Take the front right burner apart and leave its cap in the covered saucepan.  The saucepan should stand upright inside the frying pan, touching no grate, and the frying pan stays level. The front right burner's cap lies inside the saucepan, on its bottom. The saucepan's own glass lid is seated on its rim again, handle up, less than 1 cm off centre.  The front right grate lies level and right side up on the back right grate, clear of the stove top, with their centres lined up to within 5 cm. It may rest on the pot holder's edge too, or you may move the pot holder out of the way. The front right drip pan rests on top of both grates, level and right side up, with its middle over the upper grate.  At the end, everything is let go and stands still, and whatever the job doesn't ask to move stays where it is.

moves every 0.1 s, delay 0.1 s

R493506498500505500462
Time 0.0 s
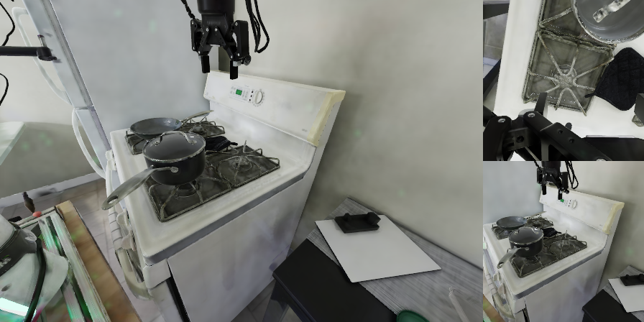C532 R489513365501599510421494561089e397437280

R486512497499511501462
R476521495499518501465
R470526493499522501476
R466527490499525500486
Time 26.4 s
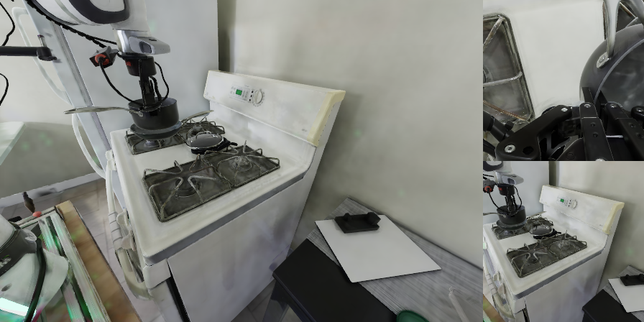C532 R428545394497600508455491589007e387437285

R481489536502508502494
R483489534502507501494
R486489530502506501494
R488488527502505501494
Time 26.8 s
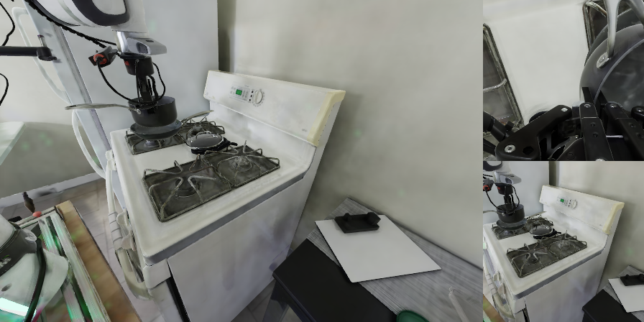C532 R423545401496600509460490591007e389437289

R490488524502505500494
R491488523502504500494
R491489522502504500493
R491489522502504500494
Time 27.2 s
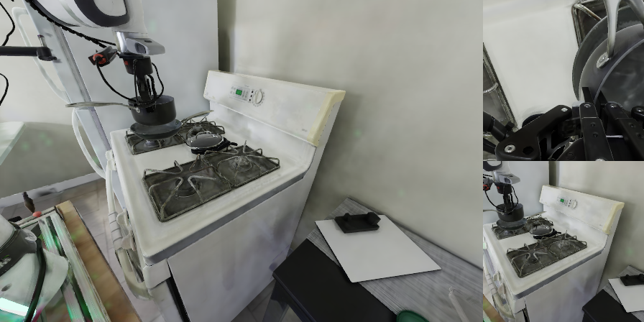C532 R421545404495599509462490592007e390437291

R492489521502504500494
R494489519502504500493
R495488517502503500494
R496488515502503499494
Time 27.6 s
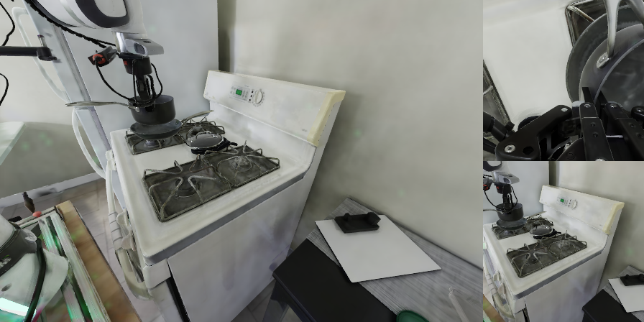C532 R420545406495599509463490592007e391437292

R497488514502503499494
R497488514502503499494
R497488514502503500494
R497488514502503500494
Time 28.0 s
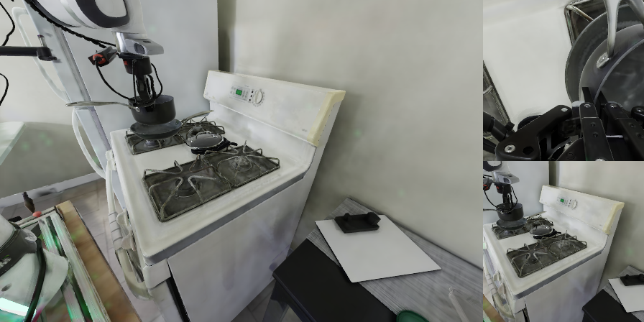C532 R420545406495599509463490592007e391437293

R496488514502503500494
R495493515501503500494
R493498516499503499493
R492503517498502499494
R491506518498502499494
R493508518
R495509517
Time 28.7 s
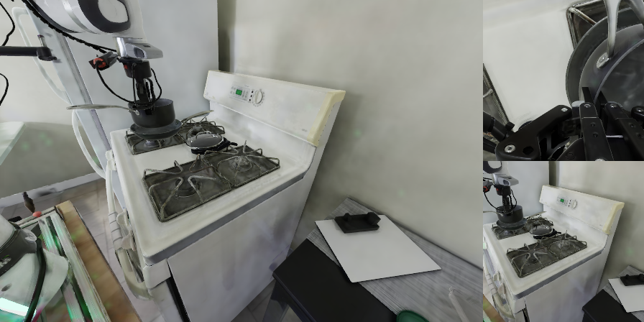C532 R418549406496600506463493593007e393437295

R496509516501503500493
R497510515502503500494
R497508513502503500494
R497507512502503500494
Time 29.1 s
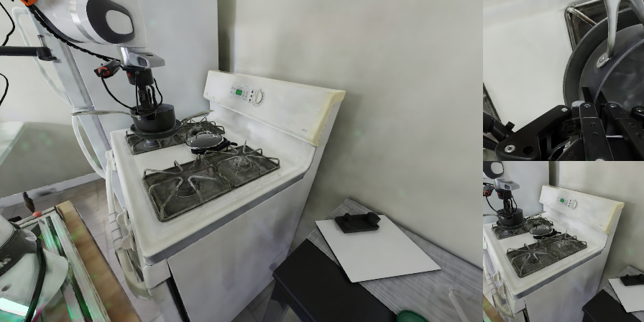C532 R418555408496600505463494593007e395438299

R497506510502503499494
R498505508502503499493
R498503506502503499494
R498502504502503499494
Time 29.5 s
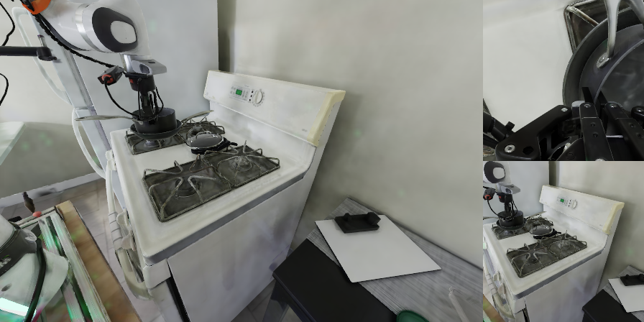C532 R418559408495600505463493593007e397438301

R498499504502503499493
R499500503501503499494
R499502501
R499503500
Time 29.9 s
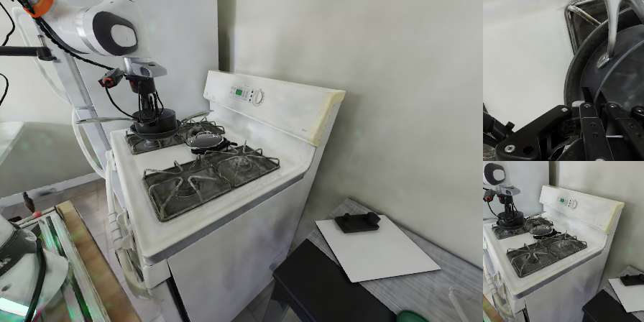C532 R418560408495600506463493593007e397438302

R499503500
R498502500
R498501500500502499536
R498501499500502499536
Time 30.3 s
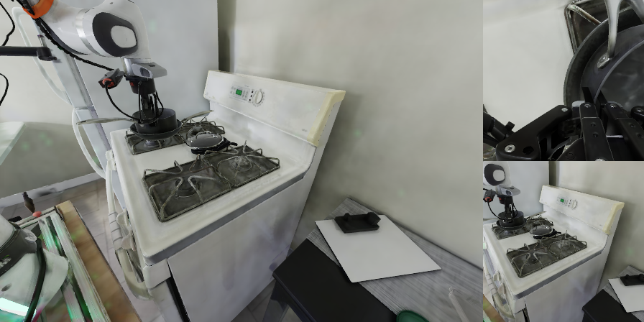C532 R418561408496600506463492593008e397438302

R498501499500502499533
R498501499500502499523
R498501499500502499514
R498501499
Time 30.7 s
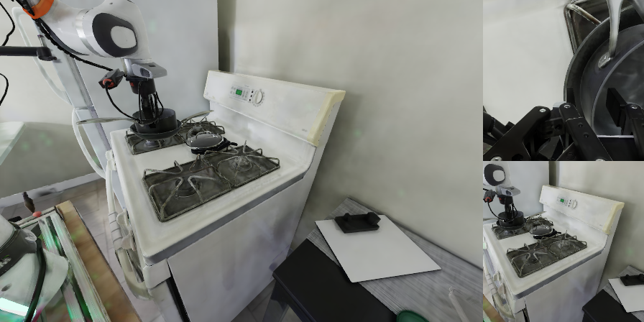C532 R418561408496600507463492593038e397438302

R498501499
R498501499
R498500499
R498500499
R497500499
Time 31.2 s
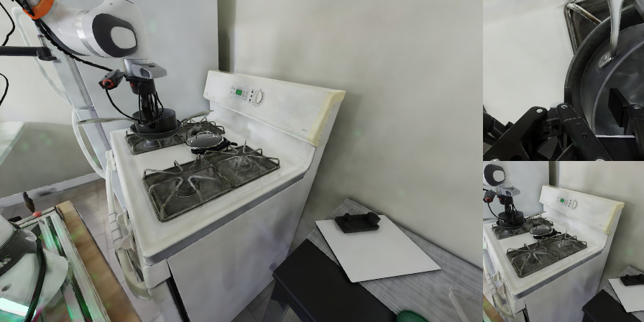C532 R418561408496600507464492593043e397438302

R497500499
R497500499
R498500500
R498499500
hold
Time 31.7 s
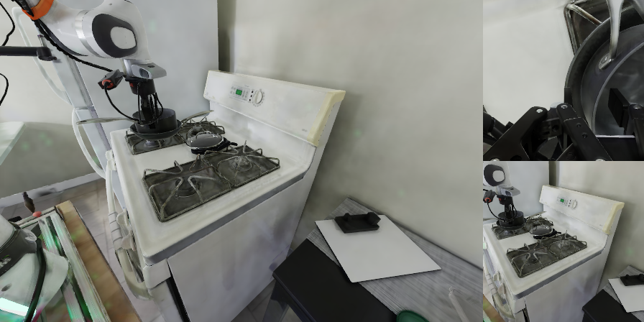C532 R418561408496600507464492593043e397438302

hold
hold
R499489500
R499480500
R503467495500499500540
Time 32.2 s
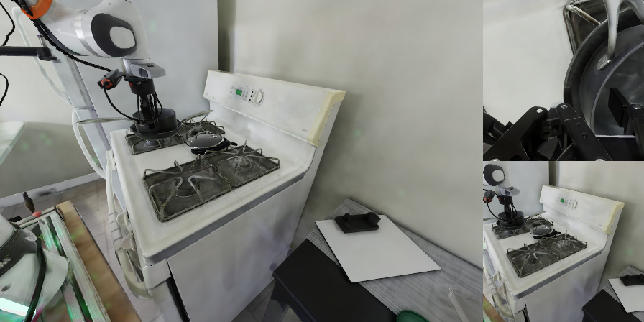C532 R418560408497600507465492593043e397438301

R506457490499497501540
R512462481498489501540
R516472474498482501533
R520485467498477502524
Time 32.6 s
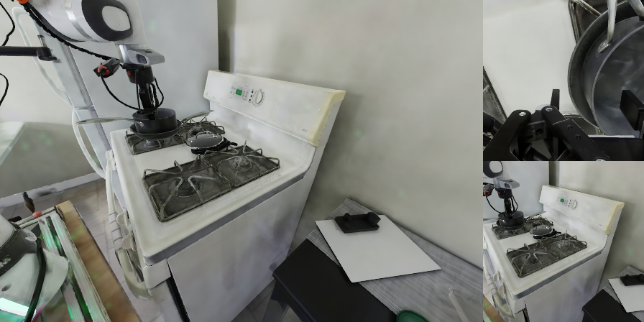C532 R421552407499600508463492592065e394437296

R522495462497474503514
R522503459497473503500
R522506460498472503500
R519509461498472503500
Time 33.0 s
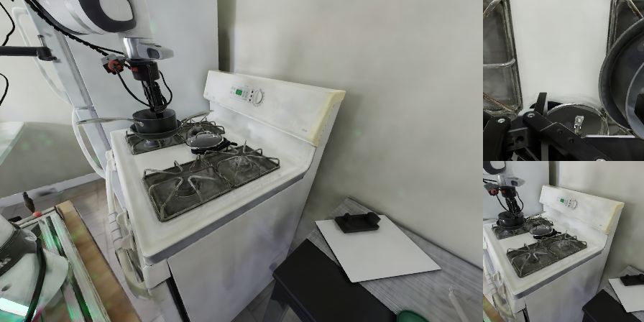C532 R431549396500600505440495580089e391437290

R518510463499472502500
R518512464499472502500
R519514466500472501500
R522516467500472501500
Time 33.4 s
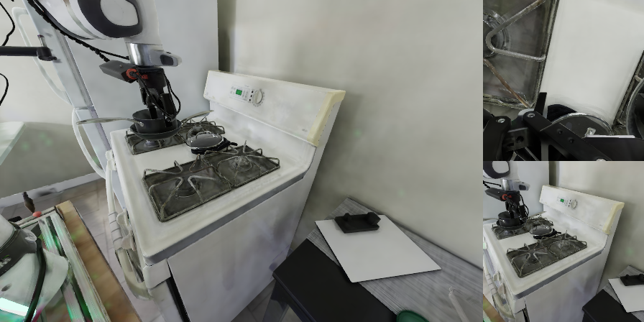C532 R438553385498600503421497562089e391437286

R524517468500472500500
R525518468500471499500
R526518468500471499500
R526518468501471499500
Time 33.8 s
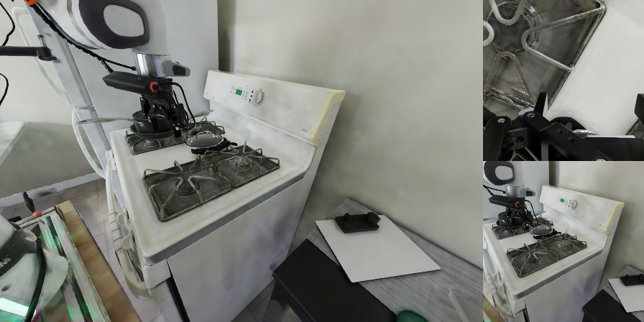C532 R445558375497600501408497539089e392437284

R527518468501471499500
R527518468501471499500
R526517469500473499500
R520512478500480499500
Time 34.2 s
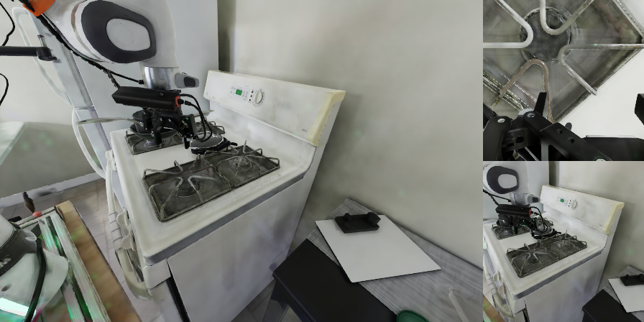C532 R453564366498600500401498513089e394437283

R518512482500482499500
R517512485500483499500
R517514486500484499500
R516513487500486500500
